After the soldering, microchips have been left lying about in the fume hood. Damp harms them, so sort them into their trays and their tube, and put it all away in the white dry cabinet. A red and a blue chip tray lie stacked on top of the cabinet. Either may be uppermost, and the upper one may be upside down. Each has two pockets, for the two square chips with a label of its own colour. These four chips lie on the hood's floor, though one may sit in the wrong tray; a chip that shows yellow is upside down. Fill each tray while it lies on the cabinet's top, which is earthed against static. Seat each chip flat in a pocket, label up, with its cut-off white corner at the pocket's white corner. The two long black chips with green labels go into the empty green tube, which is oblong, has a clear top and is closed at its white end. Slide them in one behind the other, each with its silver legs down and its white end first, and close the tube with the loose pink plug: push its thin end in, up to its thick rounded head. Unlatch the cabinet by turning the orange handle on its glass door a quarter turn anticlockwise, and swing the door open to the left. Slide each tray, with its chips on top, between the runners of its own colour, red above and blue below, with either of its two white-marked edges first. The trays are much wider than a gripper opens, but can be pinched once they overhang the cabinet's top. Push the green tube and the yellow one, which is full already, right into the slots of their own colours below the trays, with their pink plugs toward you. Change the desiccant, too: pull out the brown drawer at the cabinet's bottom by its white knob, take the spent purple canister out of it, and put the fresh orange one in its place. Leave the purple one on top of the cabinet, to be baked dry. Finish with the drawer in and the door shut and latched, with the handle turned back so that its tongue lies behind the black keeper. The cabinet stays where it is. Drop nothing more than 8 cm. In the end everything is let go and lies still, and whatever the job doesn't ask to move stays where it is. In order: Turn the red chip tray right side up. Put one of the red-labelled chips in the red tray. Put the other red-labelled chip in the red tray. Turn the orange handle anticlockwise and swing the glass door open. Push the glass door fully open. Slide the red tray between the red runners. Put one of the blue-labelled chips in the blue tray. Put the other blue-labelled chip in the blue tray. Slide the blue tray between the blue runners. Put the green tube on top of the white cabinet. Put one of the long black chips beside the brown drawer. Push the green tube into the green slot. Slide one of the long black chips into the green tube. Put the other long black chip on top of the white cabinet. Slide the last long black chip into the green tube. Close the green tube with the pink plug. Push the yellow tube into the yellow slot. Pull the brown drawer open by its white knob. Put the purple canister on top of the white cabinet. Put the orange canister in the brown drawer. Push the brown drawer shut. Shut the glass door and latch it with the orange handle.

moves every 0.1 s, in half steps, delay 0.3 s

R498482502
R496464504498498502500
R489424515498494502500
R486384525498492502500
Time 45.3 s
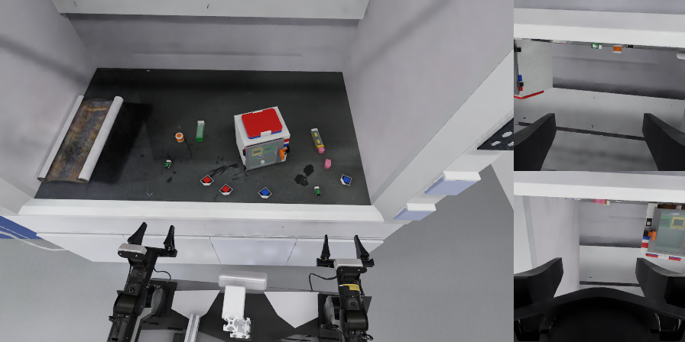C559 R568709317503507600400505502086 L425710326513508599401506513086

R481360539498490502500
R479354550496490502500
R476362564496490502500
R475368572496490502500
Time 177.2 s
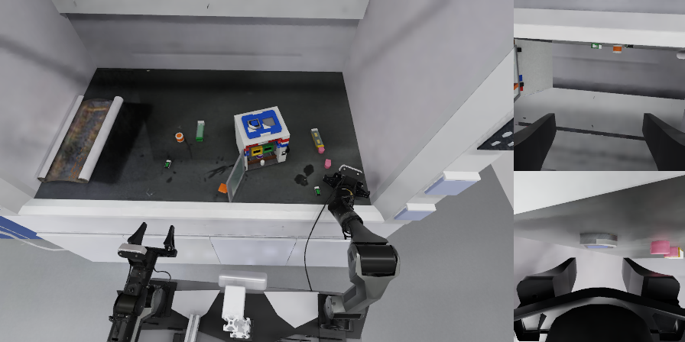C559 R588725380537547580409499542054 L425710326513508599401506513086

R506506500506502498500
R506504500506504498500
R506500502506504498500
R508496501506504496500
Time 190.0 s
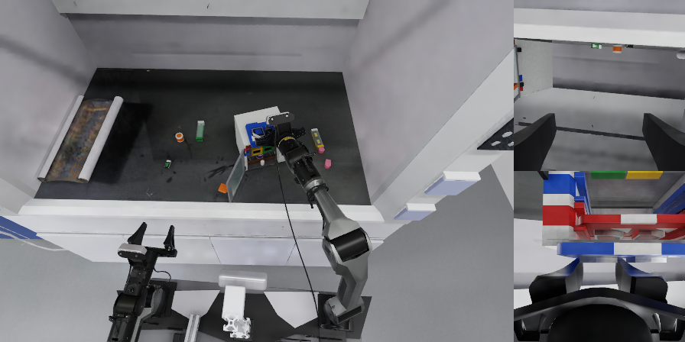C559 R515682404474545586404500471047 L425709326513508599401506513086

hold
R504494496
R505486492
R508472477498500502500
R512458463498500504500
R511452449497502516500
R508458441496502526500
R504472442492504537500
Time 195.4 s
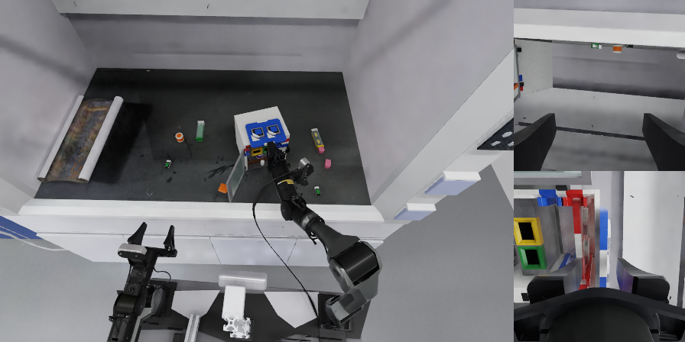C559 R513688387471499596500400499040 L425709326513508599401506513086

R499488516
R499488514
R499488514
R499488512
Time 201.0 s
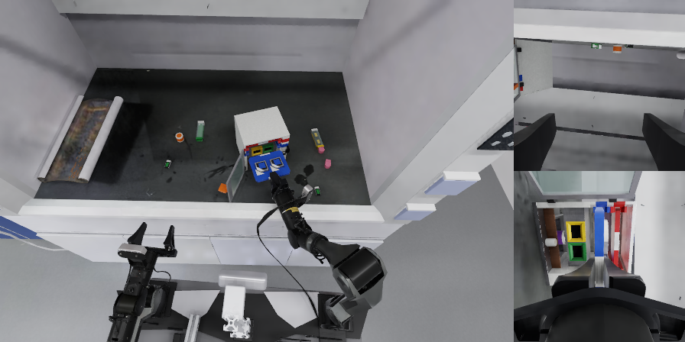C559 R515703369466502594501400502009 L425709326513508599401506513086

R502494506506502500492
R502496504
R502496502
R500496502
hold
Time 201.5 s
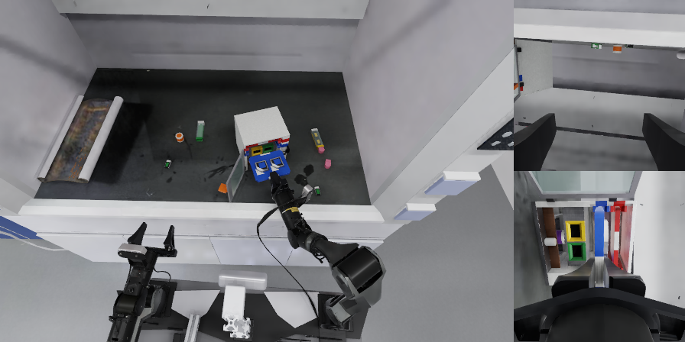C559 R516703369466500594501400500009 L425709326513508599401506513086

hold
hold
hold
hold
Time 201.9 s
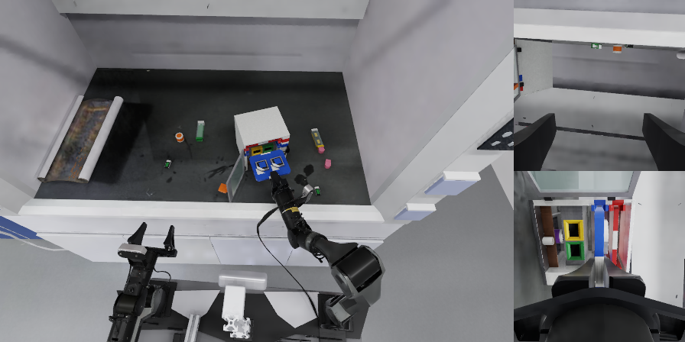C559 R516703370467499594500400500009 L425709326513508599401506513086

R498498502
R498498504
R497498508
R497498512
R497500512
R497502508
R496504504
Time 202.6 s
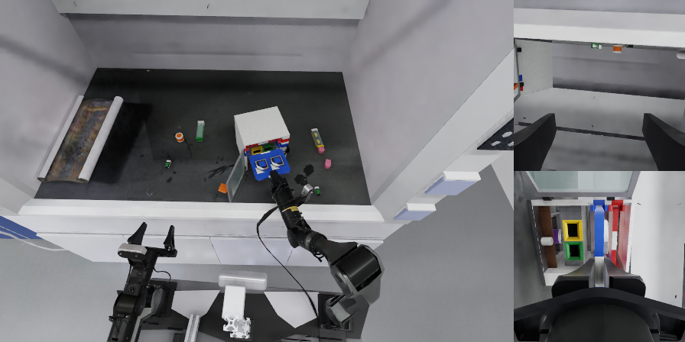C559 R515702371467499594501400499009 L425709326513508599401506513086

R498504502
hold
hold
hold
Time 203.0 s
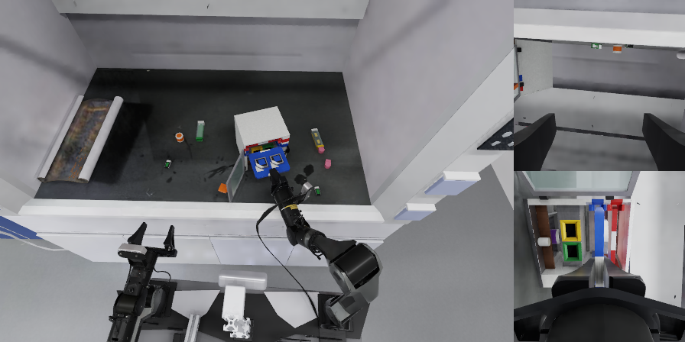C559 R515702372467498594501400498009 L425709326513508599401506513086

hold
hold
hold
hold
hold
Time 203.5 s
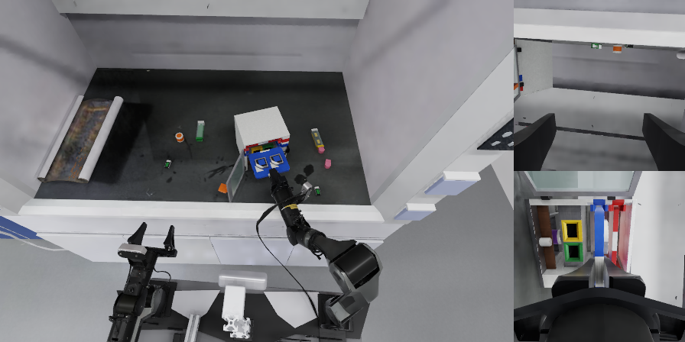C559 R515702372467499594500400499009 L425709326513508599401506513086

hold
R498498502
R498500504
R497500510
R495502514
R495502512
R495502512
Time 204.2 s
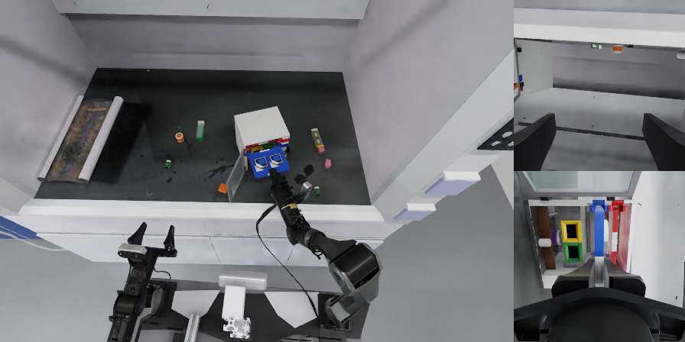C559 R515702373467499594501400499009 L425709326513508599401506513086

R495502514
R497502514
R497500514
R497500516
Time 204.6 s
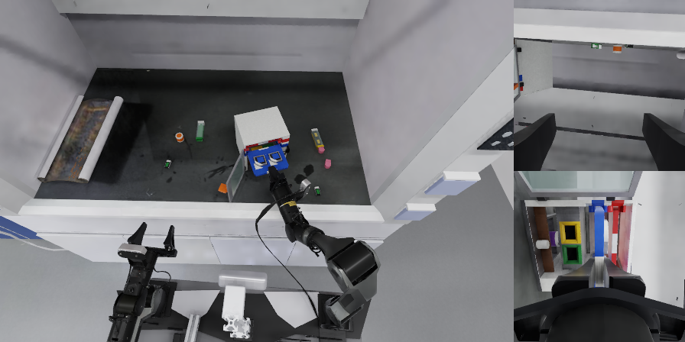C559 R514702375467499594501400499009 L425709326513508599401506513086

R495498514
R495498514
R495496514
R497496512
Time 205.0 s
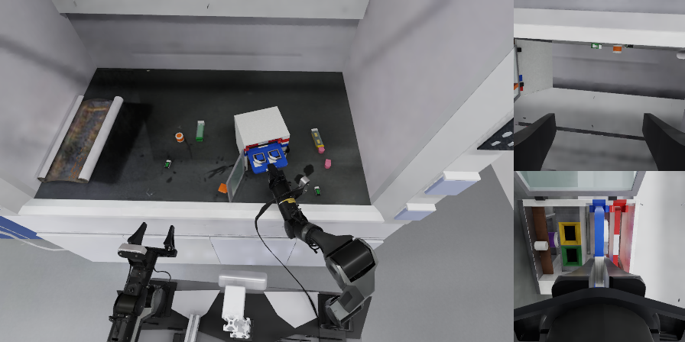C559 R513702378467499594500400499009 L425709326513508599401506513086

R497496514
R497496514
R497496514
R497494514
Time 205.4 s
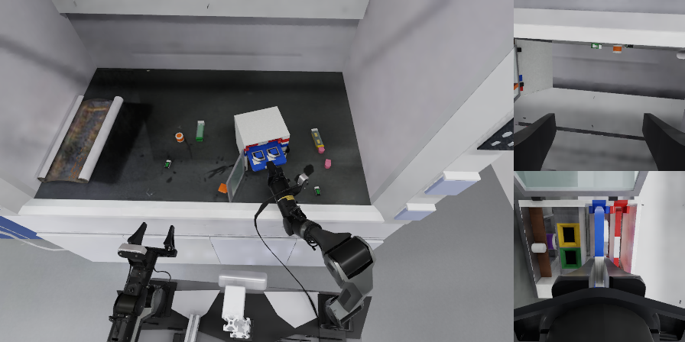C559 R512702380467500594500400500009 L425709326513508599401506513086

R495494514
R497494512
R497494512
R497492514
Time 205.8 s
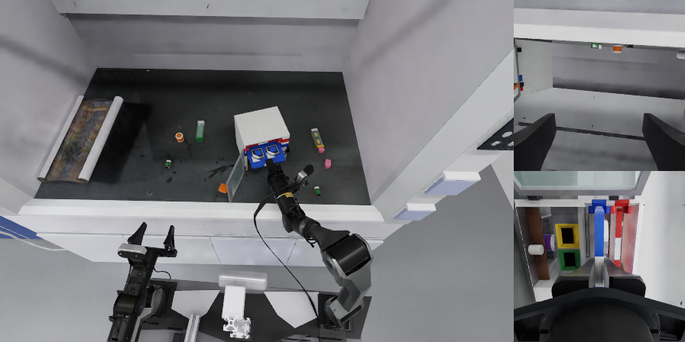C559 R512702382467500594500400500009 L425709326513508599401506513086

R497492514
R497492514
R497492514
R497490512
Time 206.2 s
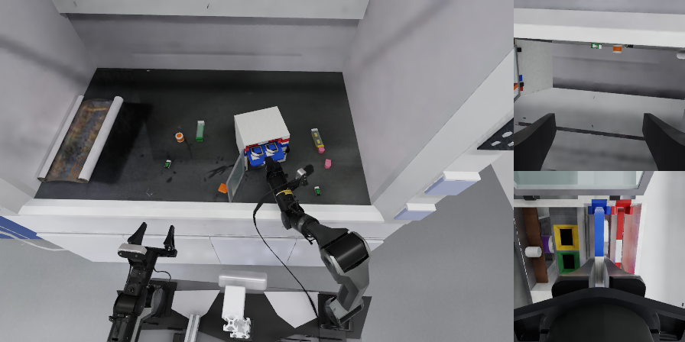C559 R511702385467500594500400500009 L425709326513508599401506513086

R497490512
R495488514
R497488512
R497488512
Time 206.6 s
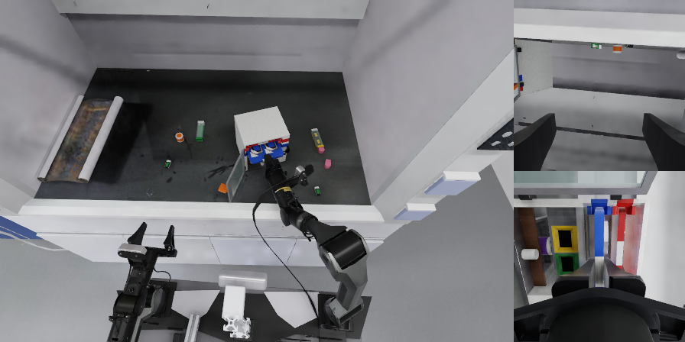C559 R510702387467500594500400500009 L425709326513508599401506513086

R497488514
R497488512
R497486512
R497486512
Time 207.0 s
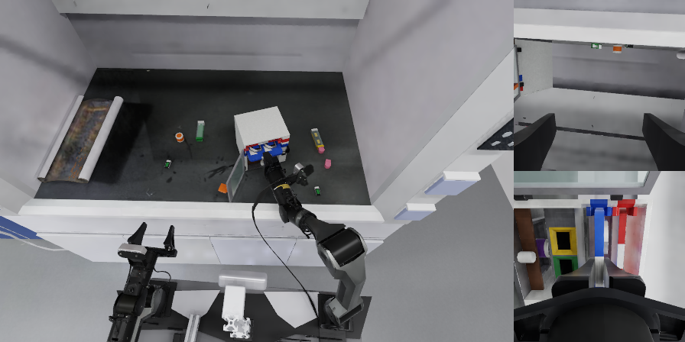C559 R509702390467501594500400501009 L425709326513508599401506513086

R499484512
R499484512
R497484514
R497484512
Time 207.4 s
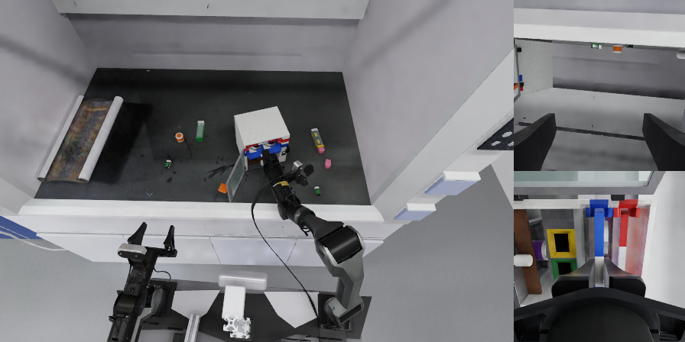C559 R509702392467501594500400501009 L425709326513508599401506513086

R497482512
R497482512
R499482510
R499480510
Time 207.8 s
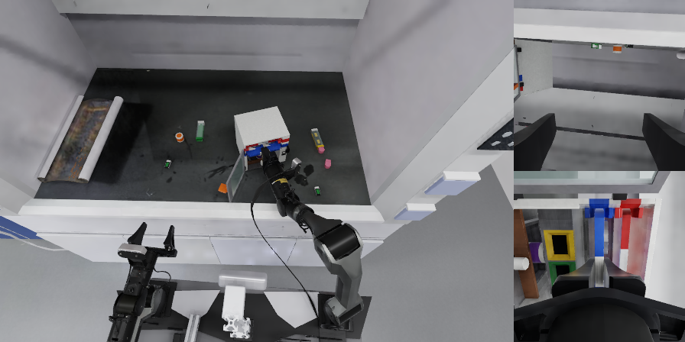C559 R508702395467501594500400501009 L425709326513508599401506513086

R499480512
R499480510
R499480508
R499480508
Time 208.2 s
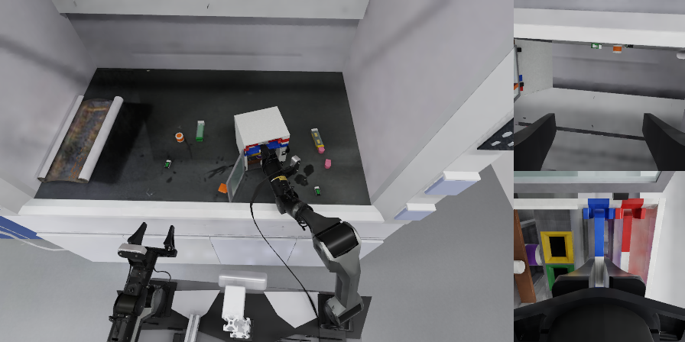C559 R507702397467501594500400501009 L425709326513508599401506513086

R499480508
R499480508
R498480506
R500480506
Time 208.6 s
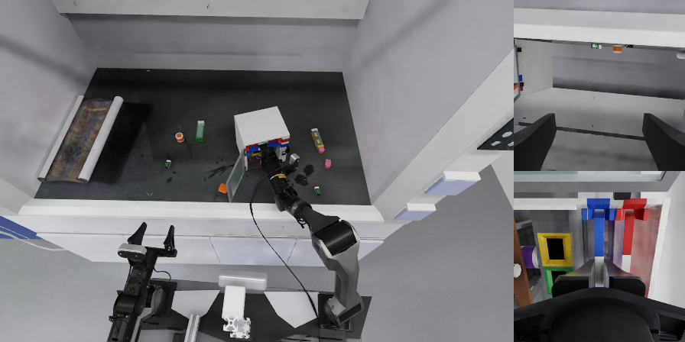C559 R507702399466501594500400501009 L425709326513508599401506513086

R500500500500500500492
hold
R500498498
R502498496
R502498494
R502498494
R502498494
R502498494500500500518 L500484504498500500500
R502498494500500500518 L500470506496500502500
R503500488500500500513 L503440516494500502500
R505506482 L506406524496500500500
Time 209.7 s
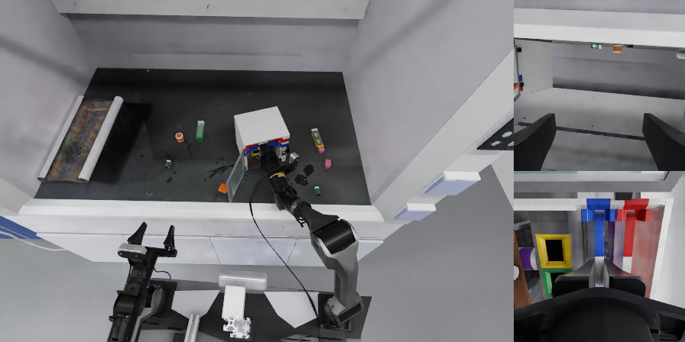C559 R506702400467501594500400501012 L425710326513509599401506513086

R505508478496500498500 L506388528498500500500
R508502465 L506388536498500500500
R509498455 L507394544496500500500
R511498449 L509396549496500500500
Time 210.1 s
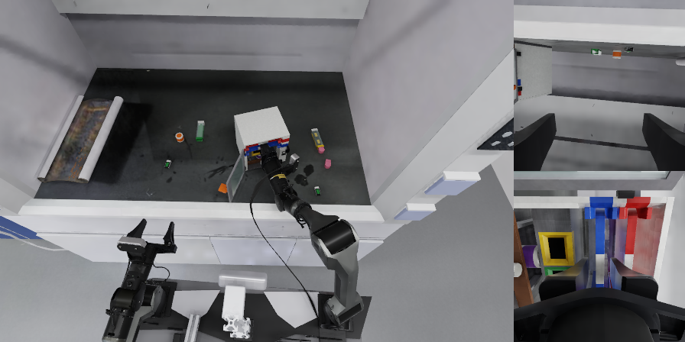C559 R507703398467501594499400501025 L425703329513516598401506512086

R508500463 L506418534
R512498469498500496500 L507422538500500500481
R518496469497500492500 L507420548500500500481
R524496466497500488500 L510408561498498500491
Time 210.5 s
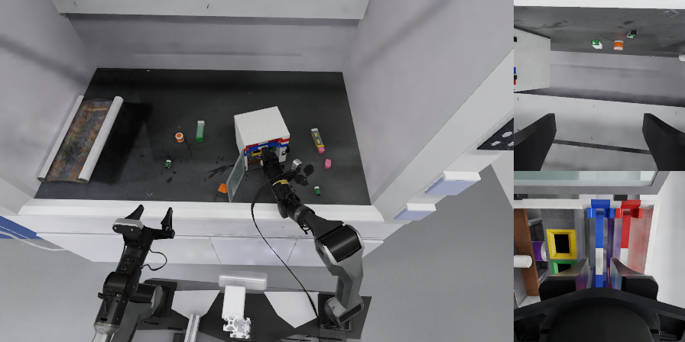C559 R509702391466501594499400501025 L426692336513521597401506512086

R518502477497500490500 L507422544
R519502487495500482500 L507426548502498500474
R522502493494498474500 L510428555502498500474
R526500494494498466500 L513420569500500500488
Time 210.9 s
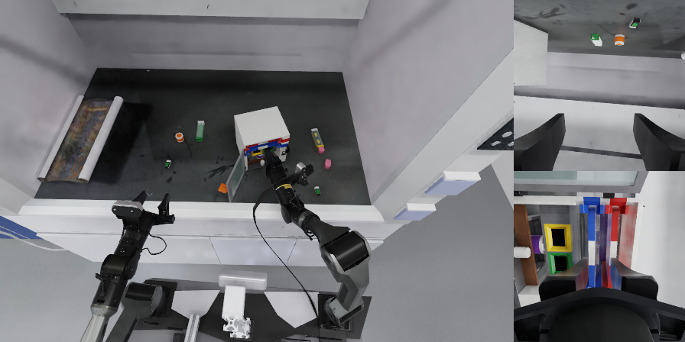C559 R512699387466500594497400499025 L427685344512526596401506511068

R518506497494498474500 L509430547
R516508497494498474500 L509434549504500502500
R516504501494498470500 L510438559502498502500
R520498503494498466500 L511428573504498500500
